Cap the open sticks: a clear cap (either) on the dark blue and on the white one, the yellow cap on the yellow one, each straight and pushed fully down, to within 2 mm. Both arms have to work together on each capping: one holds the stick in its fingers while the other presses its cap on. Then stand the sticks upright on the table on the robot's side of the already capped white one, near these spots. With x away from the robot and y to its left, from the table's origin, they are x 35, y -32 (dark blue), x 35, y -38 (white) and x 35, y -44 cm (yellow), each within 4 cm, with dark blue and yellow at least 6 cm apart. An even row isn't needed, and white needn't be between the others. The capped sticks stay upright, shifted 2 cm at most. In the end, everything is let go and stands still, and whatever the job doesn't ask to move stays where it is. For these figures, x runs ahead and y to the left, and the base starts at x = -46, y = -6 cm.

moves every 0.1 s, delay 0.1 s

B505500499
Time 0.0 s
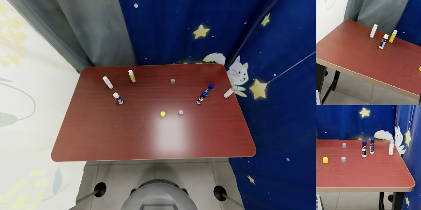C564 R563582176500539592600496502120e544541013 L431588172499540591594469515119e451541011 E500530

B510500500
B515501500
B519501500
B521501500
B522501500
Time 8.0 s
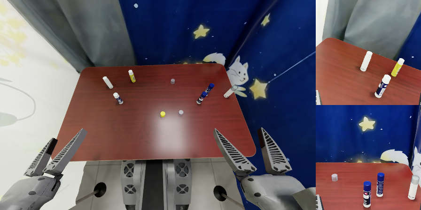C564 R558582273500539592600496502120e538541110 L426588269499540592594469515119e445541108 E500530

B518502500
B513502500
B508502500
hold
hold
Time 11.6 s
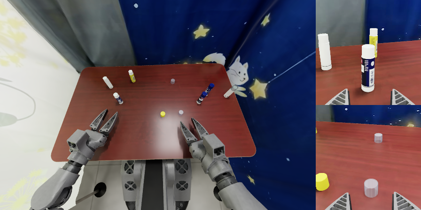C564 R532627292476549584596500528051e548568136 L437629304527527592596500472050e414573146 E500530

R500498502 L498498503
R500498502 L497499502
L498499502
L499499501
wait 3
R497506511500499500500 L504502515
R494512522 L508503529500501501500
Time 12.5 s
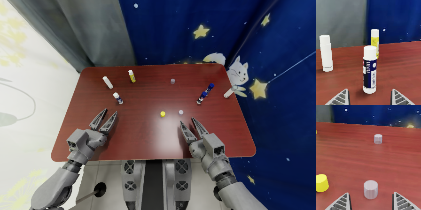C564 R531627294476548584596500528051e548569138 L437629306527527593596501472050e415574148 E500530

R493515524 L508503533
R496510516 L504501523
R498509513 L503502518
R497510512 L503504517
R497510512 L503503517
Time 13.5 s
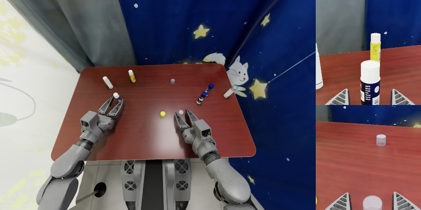C564 R527633307475548584596499529051e547577150 L442630324527526593596502471050e415580163 E500530

R500507503 L501503505
R499506503 L501503505
R499505503 L501503505
R500504502 L501503504
R500504500 L500502502
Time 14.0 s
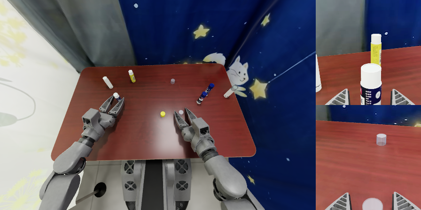C564 R527634309475548584596499529051e546578152 L442630326527526593596502471050e415580165 E500530

R500504499 L500502500
R501504499 L500503499
R501503499 L500502500
R501503499 L500502500
R501502499 L500502500
R500502499
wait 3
R500501500499499500460 L500500500500500500460
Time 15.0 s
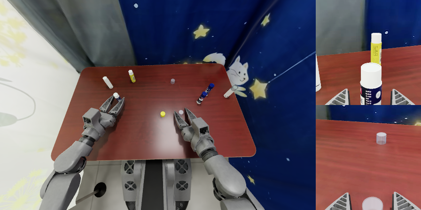C564 R527635309475548584596500529051e546578152 L442630326527527592596501472050e415580166 E500530

R500501500499499500460 L500500500500500500460
R501498501500500500469 L500500500500500500470
R501498501500500500477 L500500500500500500476
R501499500500500500477 L500500500500500500476
R501500500500500500477 L500500500500500500476
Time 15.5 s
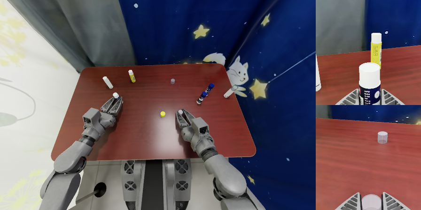C564 R526636309475549583596500529024e547578152 L442630326527527592596501472024e415580166 E500530

hold
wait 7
R500490500 L505492496
R500479500 L510484492
R498476501500498500490 L523490494500504500490
R495475502499496500490 L533498499500509500490
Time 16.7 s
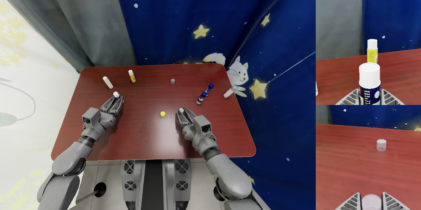C564 R526628310473548583595500531024e547578153 L447626325528527592595502470024e416580165 E500530

R495476504499496499490 L534500502500511500490
R491476510500496499490 L533499505500511500490
R487478513500496500490 L536499505500511500490
R485479514500496500490 L534499505500511500490
R482481515500496500490 L534500505500511500490
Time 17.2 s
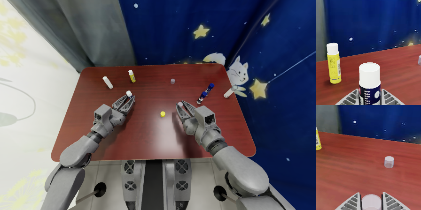C564 R522617314468549581593499537024e550581160 L464627326545527585588501453024e414581172 E500530

R481481517500495500490 L536500506500512500490
R482482517500495500490 L534499506500511500490
R481482517500496500490 L533498506501511500490
R479482518500495500490 L535499505501511500490
R481483517501495500490 L533498506501511500490
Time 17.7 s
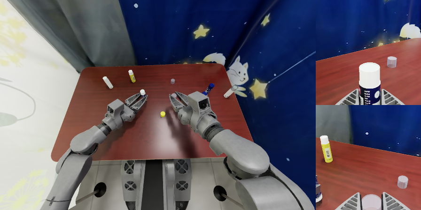C564 R513609322462550578590500544024e551584172 L482628329560527575578501438024e413581184 E500530

R482488517500496500490 L532497506501511500490
R481494516500496500490 L529497505501509500490
R484495515500497500490 L525497504501508500490
R487496512500498500490 L521497503500507500490
R490497507 L514497503501505500490
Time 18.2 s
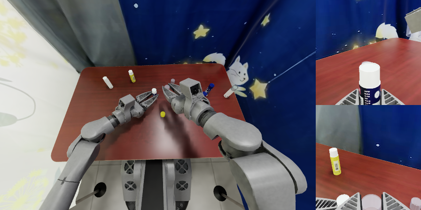C564 R505604329458549576587499549024e551585183 L495628331570527566568501427024e413581194 E500530

R491500505 L512499502
R492503505 L512499500
R494504506 L511498500
R495503505 L508498501
R496501505 L506498502
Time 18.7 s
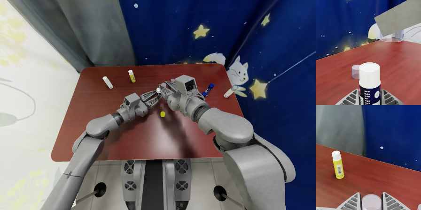C564 R502605331457549576587500550024e549585186 L501628331572527564566501425024e415581198 E500530

R496501505 L506499502
R496501504 L506499502
R496501504 L505498502
R497501504 L505498502
R498500503 L503498501
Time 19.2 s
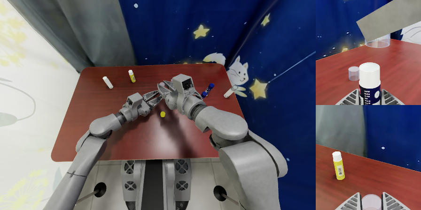C564 R500606332457549576587500550024e548585187 L503629332572527564566501425024e416581199 E500530

R499500502 L501498501
hold
hold
hold
hold
hold
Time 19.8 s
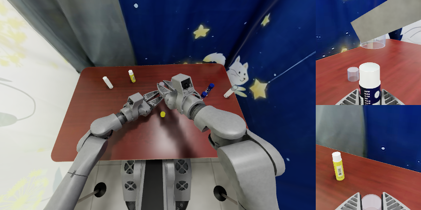C564 R500606333457549576587500549024e548585188 L503628332572527564566501425024e416581199 E500530

hold
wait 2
R501504501
R502508501
R502507501
R502509499
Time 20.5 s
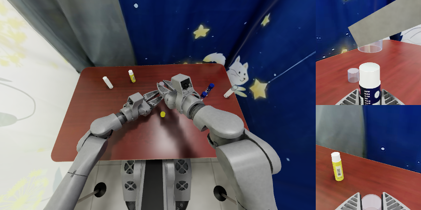C564 R500607334457549576587499550024e548585188 L503628332572527564566501425024e416581199 E500530

R501511498
R502513498
R502513498
R502513498
R501514498
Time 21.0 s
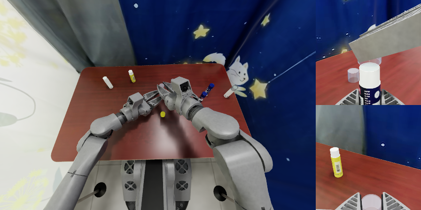C564 R500611334457549576587499550024e548585186 L503628332572527564566501425024e416581199 E500530

R501514498
R501513498
R502512498
R502512498
R502511498
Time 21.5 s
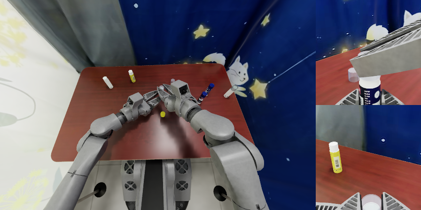C564 R500615334457548576587499550024e548585185 L503629332571527565567502426024e416581199 E500530

R502512497
R502512497
R503513497
R503513497
R503513497 L501499499
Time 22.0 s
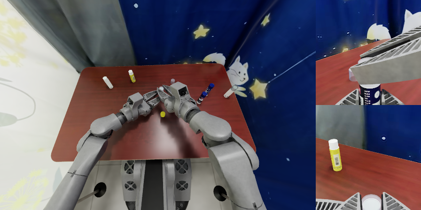C564 R500617334456548576587499550024e548585185 L503629332571527565567502426024e416581199 E500530

R500500500500500500490 L502498499
R500500500 L503497499
L503497499
L502497499
R500502499 L502497499
L503497499500501499528
R501501499 L503497499500501499528
L502498498500501499524
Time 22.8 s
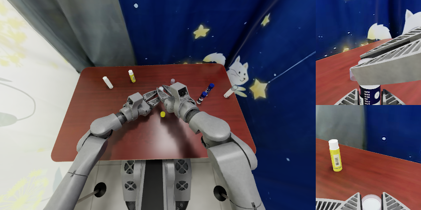C564 R499617334457547577587499550024e548585184 L503628332572526565567501426046e416581198 E500530

L501501498
L491500491
L481499483
R507494501 L470503482499496501500
R514488502 L466506483498493501500
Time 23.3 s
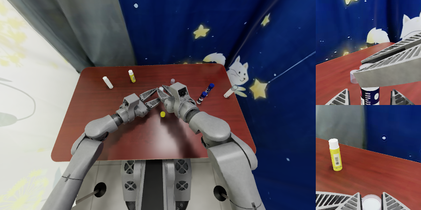C564 R500617334457548576587499550024e548585184 L497626328571525565567502426050e414581193 E500530

R516486503 L467506486498492500500
R521491494500504501490 L466506493499491500500
R528495486500508501490 L464506499499490501500
R530502479499509501490 L463505501499490500500
R532504479499509500490 L463505502499490500500
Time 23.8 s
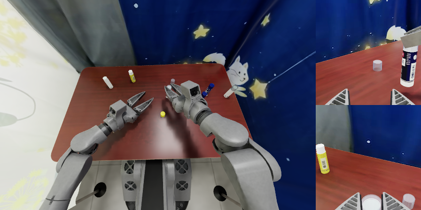C564 R513612331463547580591499542024e549585179 L481626325561526575578501437050e412581181 E500530

R533504481499510500490 L464505503499489500500
R534504482498510500490 L464504503499489500500
R521504488498506500490 L478505500499494500500
R522503490499507500490 L478505501499494500500
R532502489500509500490 L468504503499491500500
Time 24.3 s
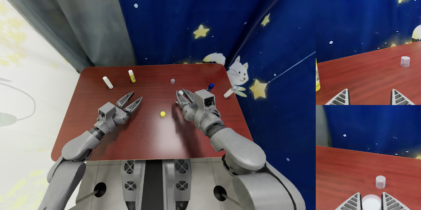C564 R526612325475548584596499529024e547583169 L467626327550526583585501448050e412581174 E500530

R537503487499510500490 L463504503499489500500
R522501491500506500490 L478505501499493500500
R522502491500506500490 L477505501499494500500
R532501491500509500490 L467504503499491500500
R537500489499510500490 L462504503499489500500
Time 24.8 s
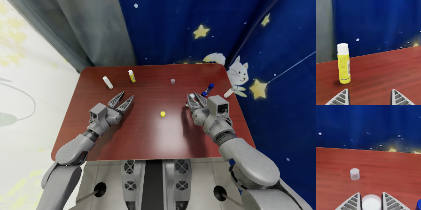C564 R541613320487549586599499515024e544581162 L452626329538526589592502460050e413581171 E500530

R522500493500506500490 L478505501499493499500
R522502495500506500490 L478505501499494500500
R532502496500509500490 L468504502499491500500
R539501496499510501490 L462504503499489500500
R523500498500506501490 L477505501499493500500
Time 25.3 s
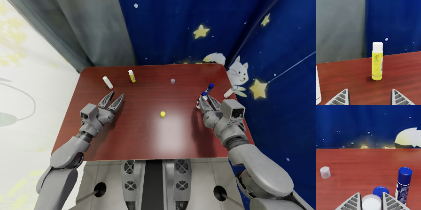C564 R557613317499549587600499501024e541580160 L439627330526526593596501473050e414581168 E500530

R512504499 L478504501499495500500
R511507500 L471504501499494500500
R512509499 L470505501499493500500
R509508500 L476505501499494500500
R506505500 L484505500499496500500
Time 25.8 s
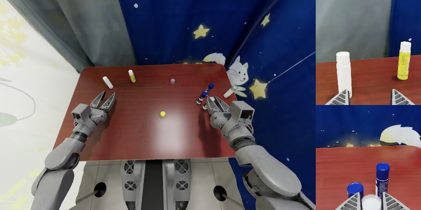C564 R563616318501549587600499499024e541581160 L428627331518526595598501481050e414580167 E500530

R502504500 L486504500
R501503500 L485504501
R500504500 L487503501
R500504499 L491502501
R500503499 L492502501
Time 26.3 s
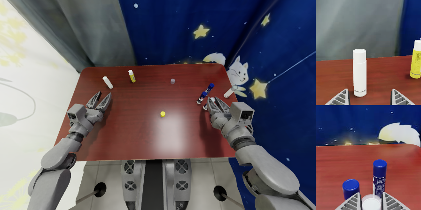C564 R563617318501549587600499499024e541581160 L423627331516526595599501483050e414580168 E500530

R500503499 L493502501
R500503499 L493501500
R500503499 L493501500
R500503500 L494501501
R500502500 L496500501
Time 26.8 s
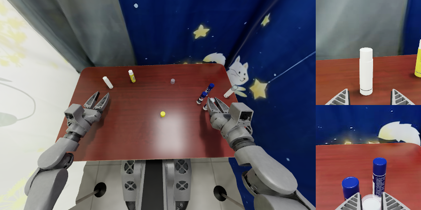C564 R564618318501549587600499499024e541580160 L420628331516526595599501483050e412580168 E500530

L498500500
hold
hold
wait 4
R500502499
R500503500
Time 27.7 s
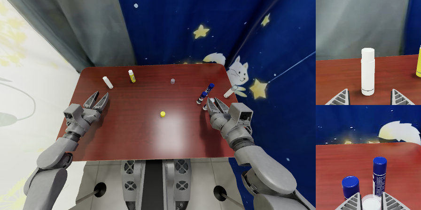C564 R563618317501549587600500499024e541580160 L420628331516526595599501483050e412580168 E500530

R500504500
R500500500
hold
hold
hold
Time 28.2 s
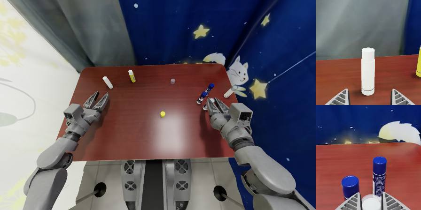C564 R564618318501549587600500499024e541580160 L420628331516526595599501483050e412580168 E500530

hold
hold
hold
R500501501501500500529
R500500501501500500529
R500500500500500500524
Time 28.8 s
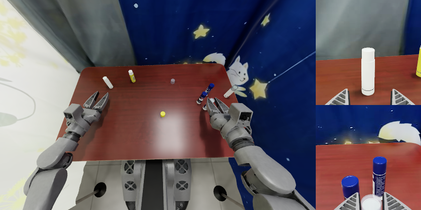C564 R564619318501548587600500499048e541580160 L420628331516526595599501483050e412580168 E500530

hold
hold
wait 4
R499494488
R498487475
R487494471500498500500
